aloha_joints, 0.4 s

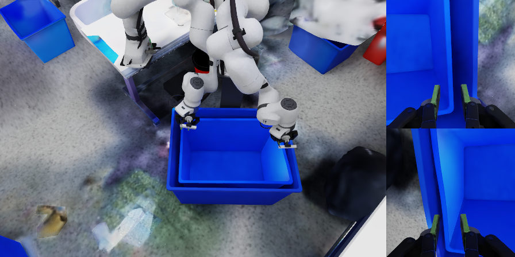R joints -11 -68 -146 -113 -83 160 80, -418 -598 557, 1 -19 -98, -12 97 -19, 30. L joints 91 -70 144 -113 65 156 4, -399 -53 556, -16 19 -97, -12 97 21, 31. Camera -1141 -247 1802, 51 10 -86, 15 -99 -3
[1.597, -1.220, 2.507, -1.964, 1.128, 2.718, 0.077, 0.36, -0.196, -1.184, -2.553, -1.980, -1.450, 2.790, 1.400, 0.35]

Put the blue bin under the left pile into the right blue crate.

done
